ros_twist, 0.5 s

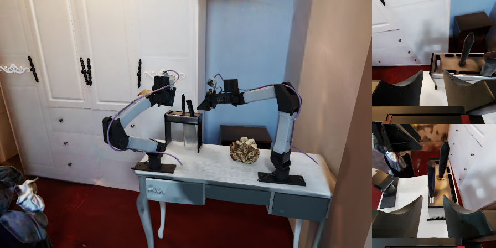R 234 112 276, 14 98 -15, 99 -14 2, 42. L 214 290 300, 98 3 -19, 0 -99 -15, 41. Camera -1103 -40 674, 92 16 -35, 17 -99 0

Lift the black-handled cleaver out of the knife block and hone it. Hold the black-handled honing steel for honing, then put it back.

right_twist: {linear: {x: 0.000, y: 0.000, z: 0.001}, angular: {x: 0.00, y: 0.00, z: 0.00}}
right_gripper: {position: 0.042}
left_twist: {linear: {x: 0.000, y: 0.000, z: 0.000}, angular: {x: 0.00, y: 0.00, z: 0.00}}
left_gripper: {position: 0.042}
